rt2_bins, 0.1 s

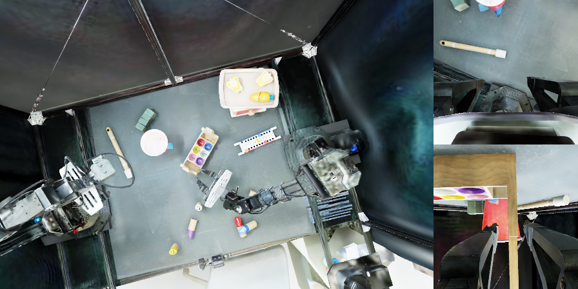R 27 -12 83, 60 56 -58, -69 73 -1, 23. L 77 279 253, 5 -9 -99, -92 -39 -1, 60. Camera 41 -83 1002, 9 -3 -100, -25 -97 0

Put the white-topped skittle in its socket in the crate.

0 121 125 132 123 138 121 152 128 128 128 128 128 128 0
